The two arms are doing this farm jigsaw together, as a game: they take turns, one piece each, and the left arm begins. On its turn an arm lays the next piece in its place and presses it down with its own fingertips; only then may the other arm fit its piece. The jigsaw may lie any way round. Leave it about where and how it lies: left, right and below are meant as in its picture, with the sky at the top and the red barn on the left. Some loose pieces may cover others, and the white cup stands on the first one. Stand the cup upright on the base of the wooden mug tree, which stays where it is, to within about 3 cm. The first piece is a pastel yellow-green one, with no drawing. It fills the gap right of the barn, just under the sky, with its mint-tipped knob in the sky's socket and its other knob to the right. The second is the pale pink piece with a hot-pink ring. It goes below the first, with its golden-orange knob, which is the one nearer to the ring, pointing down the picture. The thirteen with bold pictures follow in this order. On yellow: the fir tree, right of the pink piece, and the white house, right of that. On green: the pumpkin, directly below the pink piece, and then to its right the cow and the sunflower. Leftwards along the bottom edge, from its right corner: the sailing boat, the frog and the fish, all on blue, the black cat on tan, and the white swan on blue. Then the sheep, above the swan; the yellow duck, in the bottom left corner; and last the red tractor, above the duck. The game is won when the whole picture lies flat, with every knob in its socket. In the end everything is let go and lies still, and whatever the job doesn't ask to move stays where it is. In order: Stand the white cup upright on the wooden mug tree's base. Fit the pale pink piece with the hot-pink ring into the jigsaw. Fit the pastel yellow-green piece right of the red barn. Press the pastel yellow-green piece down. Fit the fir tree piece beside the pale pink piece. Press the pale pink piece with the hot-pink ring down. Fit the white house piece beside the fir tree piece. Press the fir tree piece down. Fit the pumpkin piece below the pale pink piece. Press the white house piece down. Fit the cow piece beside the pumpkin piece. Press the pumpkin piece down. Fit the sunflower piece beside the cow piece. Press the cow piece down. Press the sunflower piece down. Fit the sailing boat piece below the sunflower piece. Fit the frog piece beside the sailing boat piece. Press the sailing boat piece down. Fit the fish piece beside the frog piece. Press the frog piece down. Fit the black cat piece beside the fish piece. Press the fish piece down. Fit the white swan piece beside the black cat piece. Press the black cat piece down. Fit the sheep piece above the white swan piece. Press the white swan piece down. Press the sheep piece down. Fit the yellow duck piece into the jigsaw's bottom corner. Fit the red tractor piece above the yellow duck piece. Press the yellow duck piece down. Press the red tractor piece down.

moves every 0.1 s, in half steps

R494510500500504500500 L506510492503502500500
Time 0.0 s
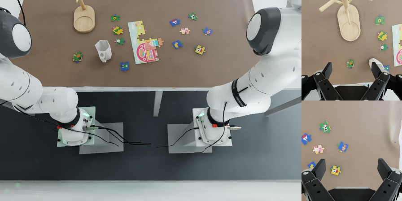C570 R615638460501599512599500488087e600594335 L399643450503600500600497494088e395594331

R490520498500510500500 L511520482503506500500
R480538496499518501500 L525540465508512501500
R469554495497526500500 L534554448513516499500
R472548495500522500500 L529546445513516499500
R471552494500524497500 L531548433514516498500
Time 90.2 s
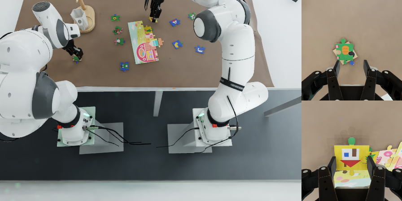C570 R510719466475593472521476405055e573630378 L399719399500600501588501453056e417599293

R476512503521498481490 L479540540
R469516504529498472490 L481544533
R466518504535498467490 L484544525
R467518505535500467490 L489530515
R474516507534500470490 L491516511497504503500
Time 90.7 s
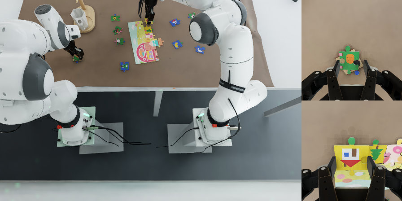C570 R502722465487598485519488403055e567627374 L397726403502600500589499455056e413596304

R490510509525500477490 L491504508498504504500
R496510514522500480490 L488500508500504506500
R502510517521500481490 L487498506500504506500
R503508519518500484490 L486500505500504506500
R499510517516498485490 L487500503500504506500
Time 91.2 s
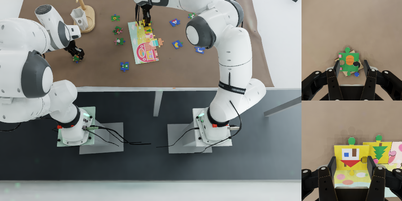C570 R499724464495600494519495402055e563625370 L398726403502600500589498455056e412596305

R498512515516498488490 L487502503500504506500
R499510517515500490490 L487502503500504506500
R502508517512500492490 L487502503500504506500
R505504517509500492490 L487504503500504506500
R506502519509500492490 L487504503500504506500
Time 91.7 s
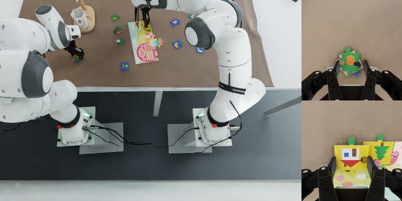C570 R499725464497600496519496402055e562625370 L397726403501600500589499454056e413596305

R505502517509500492490 L489506502498504504500
R502502517509498492490 L491506502
R502504517509498492490 L497504503
R502504517509498492490 L500502503
R502506517510498494490
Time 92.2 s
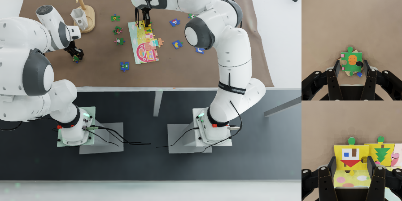C570 R500725465498600497519497402055e562625370 L396727403500600500588500453056e413595307

R499506514509500495490
R498508510506500498490
R499506508
R501506510
R501506510
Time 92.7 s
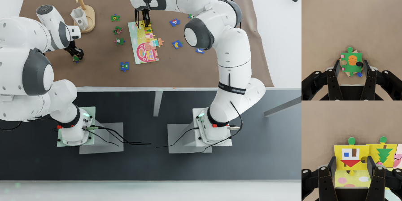C570 R499726466499600499519499402055e562625369 L396727403500600500588500453056e413595307

R499506508 Le511502501
R498508507 Le511502498
R497508505
R498508504
R498506504 L503500497
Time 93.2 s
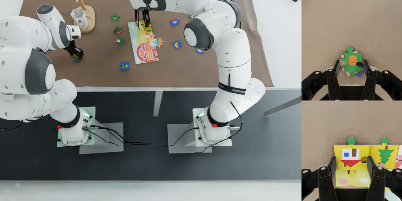C570 R500726466500600500519500402055e561625369 L396727404499600500588501452056e414596308

R498506504 L504500496
R498504504 L504500496
R498504504 L503500495
R498504504 L502500496
R498504504 L500500494
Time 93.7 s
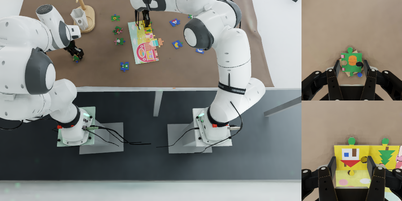C570 R500727466500600500519500402055e561625369 L396727404500600500588500453056e414596308

R498502504 L500500494
R497500503 L500498494
R497498503 L500498494
R497498503 L499498496
R498498504 L499498496
R498498504 L499498496
L499498496
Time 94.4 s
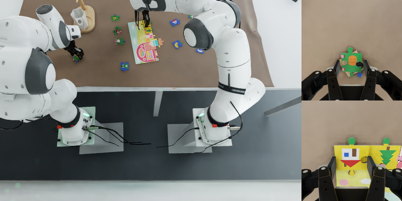C570 R499727466500600500519500402055e561625369 L396727404500600500588500453056e414596308

L499498496
L499498496
hold
R501500499499500499514 L499498499501500501480
R501500499499500499509 L499500499501500501480
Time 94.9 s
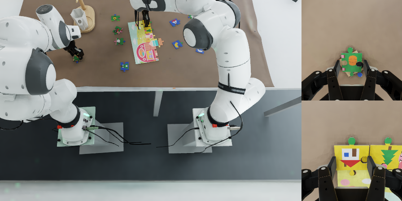C570 R499727467500600500519500402059e561626370 L396727404500600499588500453050e414596307

R502498496499500499509 L499500501501500501480
R502498496 L499504499500500500492
L500504500500500500493
L500504500500500500493
hold
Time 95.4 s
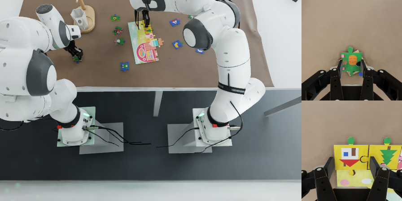C570 R499727467500600500519500402064e561626370 L396727404500600499588500453044e414596307

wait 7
R500488500
R500478500
R499476501 L500500500
R496476501 L500496500
R497484500500500500462 L500486500
R499492499500500500462 L500476500
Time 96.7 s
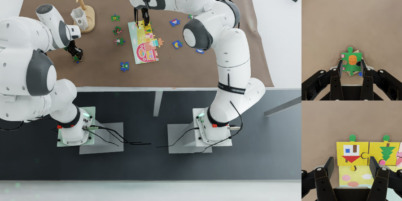C570 R499724467500600500519500402055e561626370 L396727404500600499588500453044e414596307

R501500499500500500462 L500466500
R503504497500500500478 L500456500
R503504497500500500494 L499456501
R503508497 L500456506
R502512496 L499460508
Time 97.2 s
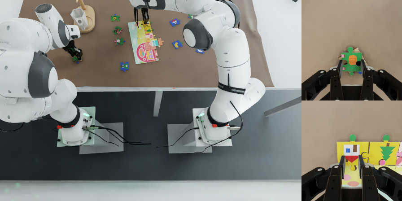C570 R499724467500600500519500402025e561626370 L396726402500600498588499453044e415596305

R502516496 L501462510
R502518496 L501466510
R501520499 L501466510
R501520499 L501468510
R501518499 L502476509
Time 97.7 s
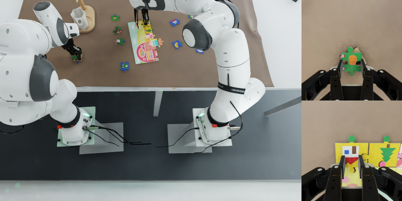C570 R499726467501600499519499402025e561627370 L396722403500600499588499453044e416597303

R500518500 L501488504
R501516499
R501518499 L500504500
R502520496 L499506499
R503522495 L499506499
R505522493 L499506499
R506522492 L497506500
R506522492 L499506501
R506522492 L499506501e507502505
R506522492 L499506501e507502505
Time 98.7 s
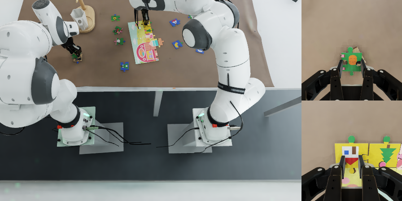C570 R499726467501600499519499402025e560627370 L396721404500600500588500452044e417597301

R506522492 L499506501
R505522490 L500504500
R505522490 L503504500
R505522490 L504502502
R505522490 L504502502
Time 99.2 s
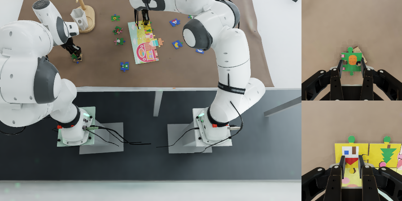C570 R499726467500600500519500402025e561626370 L396721403499600499588500452044e417597302

R505522490 L504500502
R505522490
R505522490
R505522490
R505522490
R503506495
R501492499
R500478500
R500464500
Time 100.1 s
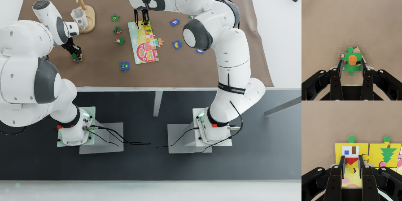C570 R499726467500600500519500402025e561626369 L396721403500600499588500453044e418598302

R516460494
R532458488
R561466478
R584476466
R579484462
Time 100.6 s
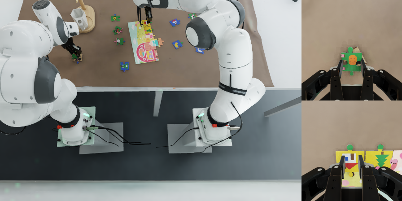C570 R505721467502600500517500401025e563622367 L396721403500600500588500453044e418598302

R578486461
R570488462500494503500
R565488464500494503500
R549490470501494504500
R541490474501494504500
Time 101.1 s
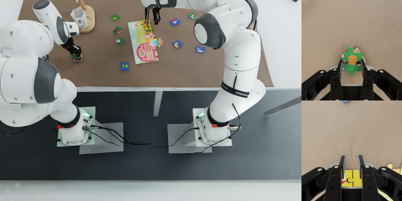C570 R516721463502600500516500401025e568615363 L396721404500600500588500453044e418598302

R535490477501494504500
R532490479500494503500
R529490482500494503500
R526490485501494504500
R525490486501494504500
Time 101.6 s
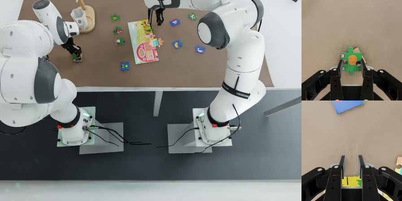C570 R521721461502600500516500401025e571612361 L396721404500600500588500453044e418598302

R526490485501494504500
R526490485501494504500
R521490487501494504500
R513490488501494504500
R509490489501494504500
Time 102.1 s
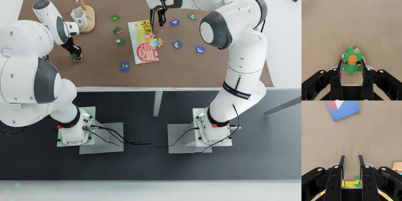C570 R524721460502600500517500401025e572610360 L396721404500600500588500453044e418597302

R506490492501494504500
R505490493501494504500
R505490493
R502492493
R498494494
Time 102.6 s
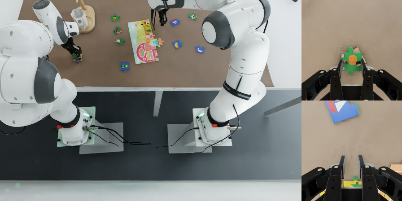C570 R525719459501600501519501402025e573609359 L396721404500600499588500453044e418597302

R496498496
R494502500
R496504501
R497504503
R497504503
R497502503
R497502503
R497502503
R497502503
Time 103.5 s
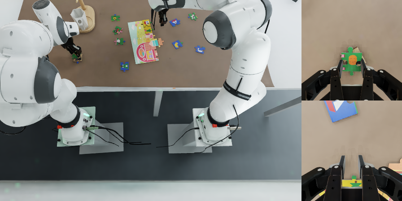C570 R525719458500600501519501402025e574609358 L396721404500600499588500453044e418597302

R497502503
R484504509
R471506512
R443512523
R420514533
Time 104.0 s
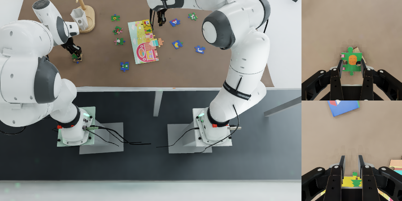C570 R521719459499600501520501402025e573610359 L396721404500600499588500453044e418597302

R429514531
R423518533
R424518532496504496500
R432512528496506496500
R434510529496506496500
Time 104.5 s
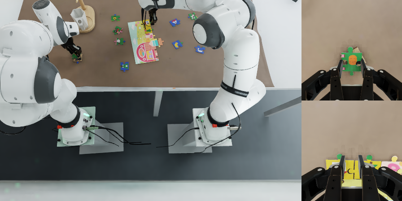C570 R509722463498600501521501402025e567617365 L396721404500600499588500453044e418597302

R442510525499506496500
R448508522499504496500
R464506516499504496500
R468506512499504496500
R472506511499506496500
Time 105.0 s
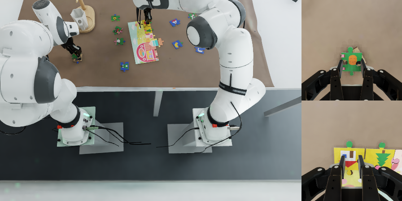C570 R502724466498600501521501402025e563623368 L396721404500600499588500453044e418597302

R475504508499506496500
R481506506499506496500
R487506503499506496500
R490508501498506494500
R492508499498504494500
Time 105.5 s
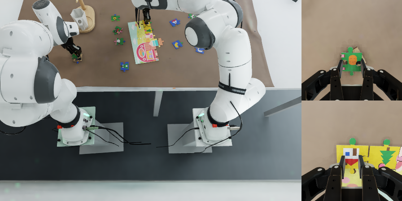C570 R500725467498600500521501402025e562625369 L396721404500600499588500453044e418597302

R492508499499504496500
R490508501499504496500
R490508501499504496500
R490506501500504494500
R490506501500504494500
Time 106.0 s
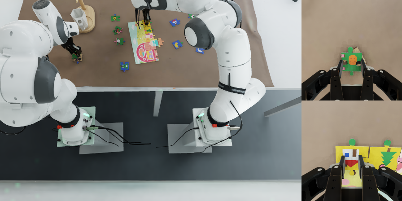C570 R500726467498600500521500402025e562625370 L396721404500600499588500453044e418597302

R490508501500504494500
R493506501500504494500
R493506501500504494500
R493506501500504494500
R493506501500504494500
R493506501500504494500
R496506501500504494500
R499506501
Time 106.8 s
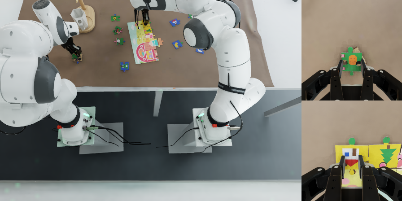C570 R499726467499600500520500402025e561626370 L396721404500600499588500453044e418597302

R503506503
R504506502
R504506502
R504506502
R504506502
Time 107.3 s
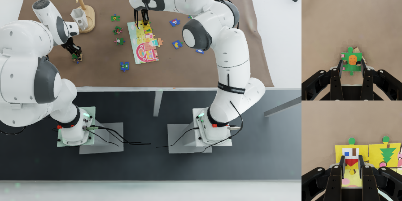C570 R498726467500600500519500402025e560627370 L396721404500600500588500453044e418597302

R504506502
R504506502
R504506502
R504506502
R504506502
R504506499
R503506495
R503504492
R504504489
R502504485500498500500
R503504482
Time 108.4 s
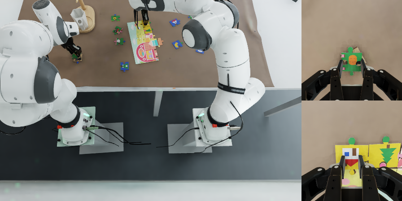C570 R498726467501600500519500402025e560627370 L396721404500600500588500453044e418597302

R503504482
R503504482
R503504482
R503504482
R503504482
R503504482
R503504482
R503504482
R503504482
R503504482
R503504482
R503504482
R503504482
R501504480
R503504479
R503504479
R501504477
R503504476
R502504475
R503504476
R502504475
R502504475
R503504476
R503504476
R502504475
R502504475
R502504475
R503504476
R503504476
R502504475
R503504476
R503504476
R502504475
R503504473
R502504472
R502504472
R503504470
R502504469
R502504469
R502504469
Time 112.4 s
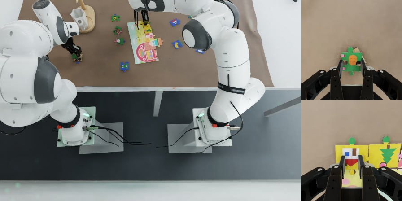C570 R498726467501600501520501402025e560626369 L396721404500600500588500453044e418597302

R502504469
R502504469
R502504469
R502504469
R502504469
R502504469
R502504469
R502504469
R502504469
R502504469
R502504469
R502504469
R502504466
R502504466
R502504466
R502504463
R502504463
R502504463
R502504463
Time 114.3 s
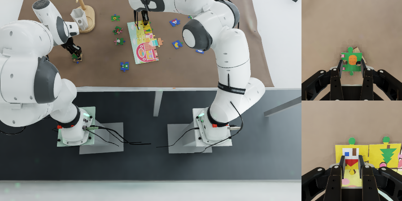C570 R498726467501600502520501402025e560626369 L396721404500600500588500453043e418597302

R502504463
R502504463
R502504463
R502504463
R502504463
R502504463
R502504463
R502504463
R502504463
R502504463
R502504463
R502504463
R502504460
R502504460
R501504459
R501504459
R503504458
R504504459
R502504460
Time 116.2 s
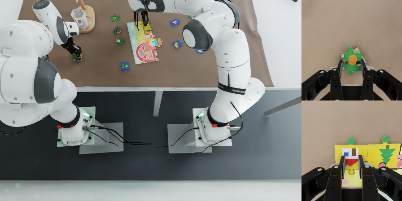C570 R498726466501600502520501402025e560626369 L396721404500600500588500453043e418597302

R504502465
R504500465
R504500465
R504500465
R504500465
R504500465
R504500465
R504500465
R504500465
R504500465
R504500465
R503504473
R503504482
R502506487
R502508493
R502508496
R503510495
R503514495
R505516490
R506518489
R506518489
R506518489
R506518489
R506518489
R506518489
R506518489
R506518489
R506518489
R506518489
R506518489
R506518489
R506518489
R506518489
R505504493 L511496504503498500490
R502490496 L524492506504496499490
R500476497 L552490510506490498490
R500462500 L578488516509486495490
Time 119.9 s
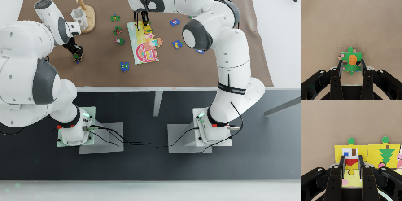C570 R498726466502600501520501402025e560626369 L399721404500600500589500455043e417598301

R500462500 L570488516509488495490
R510460505 L578488519509488495490
R521462506498498504500 L582488521512486495490
R532462506 L595488523513482494490
R528464502498496504500 L574490517510486494490
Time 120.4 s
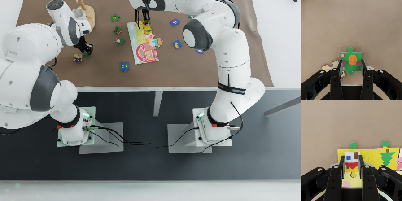C570 R501725468503600501519500402025e561626369 L414721406502600504593500463043e418598299

R542464503497494505500 L576490516510486494490
R557462501497494505500 L578490519510486494490
R572462500497492505500 L592490523513482494490
R560462492497494505500 L578492519510486494490
R569460490498492507517 L582494518510486494490
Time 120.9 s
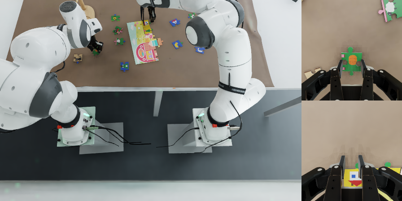C570 R510725472503600500520500402025e564625370 L427720409503599510596501471043e419599298

R574460490498492507517 L587496520509486492490
R587462493498492507517 L598496523509484492490
R569464490499492508500 L581498519507488493490
R570464492499492508517 L584498519506486492490
R573466492499492508517 L585500521508484491490
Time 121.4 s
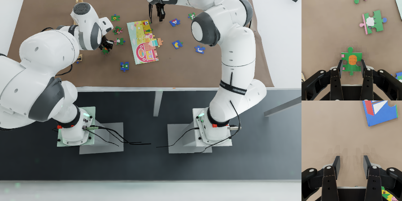C570 R524724474504600500522499402049e569622370 L441719411503599516598501479043e421599298

R583466494499492508517 L596500524509482492490
R564466491501494510500 L577500520506486492490
R567466491501494510500 L578500522506486492490
R570464492501492510500 L581500525507484493490
R580464494501492510500 L593502527509482492490
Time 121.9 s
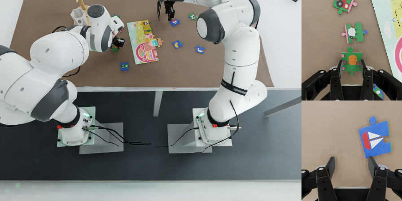C570 R539724477505600500524498403060e574619371 L456719414503597522599499489043e424600300

R561466491501494510500 L575502522506488495490e521504527
R564466491501494510517 L575502522506488495490
R567466491501492510517 L576502523506486498490
R575466495501492510517 L589502525507484496490
R559466491502494511500 L570504521506488498490
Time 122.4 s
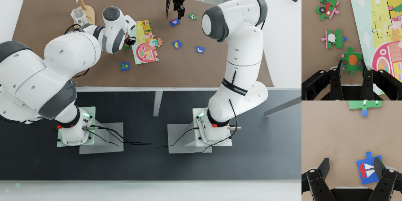C570 R553724480505600499526498403077e578618371 L472719417504596528600497498043e430602303

R563468493501494513500 L570502521506488500490
R566468493501494513500 L568502523507486502490
R574468496501492513500 L576502526510484502490
R554466492502494511500 L554504522508488506490
R556466494502494511500 L544506523509488508490
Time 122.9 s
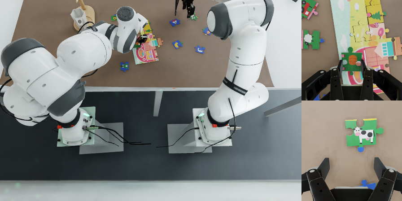C570 R568724483505600499528498404077e583618372 L487718419506595530600492505043e435605306

R560466495502494511500 L540510524511486512490
R564468497502494511500 L542512524511486512490
R570468497502494511500 L542514524510486515490
R562468498501494513500 L535516522510486515490
R551468498502494514500 L526518520508488515490
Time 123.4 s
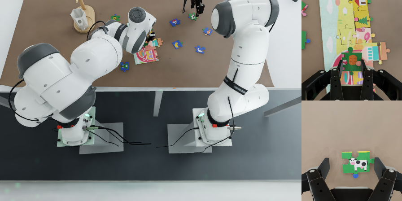C570 R582723485506600499530497405077e587618373 L498716421505594535599491511043e441609305

R529468496503494513500 L513520518506490513490
R520468496502494511500 L506522516503492513490
R513468497502496511500 L502522514502492511490
R511468498502496511500 L501522513502492511490
R511468498502496511500 L499522511501494510490
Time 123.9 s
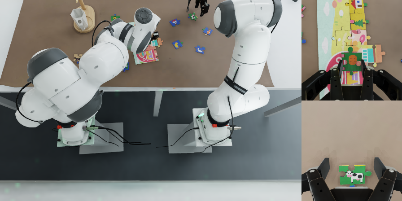C570 R589723485505600499531497405077e590618373 L501716422502593537599492514043e445612303

R510468499502496511500 L498524510502494511490
R508468501502496511500 L495524510501494510490
R508468501502496511500 L494526508501496510490
R507470502502496511500 L491526508501496510490
R503470500502496511500 L491526508501496510490
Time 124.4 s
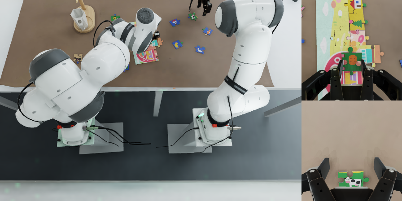C570 R593723486505600499531497405077e591618373 L502716422502593537599492514043e446613303

R496472498502496511500 L490524509501496510490
R492472499502496511500 L490524509501496510490
R490472498502496511500 L491522508502496509490
R489472499502496511500 L494516508504498507490
R489472499502496511500 L495510507504500504490
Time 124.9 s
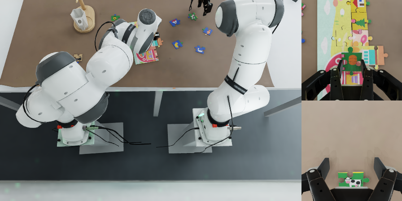C570 R592723486504600499532498405077e591617373 L501719423498593537599495516043e449616303

R492474497501498510500 L497504503
R496478493501498507500
R496484490
R496492490 L500494497
R495500491 L500494497
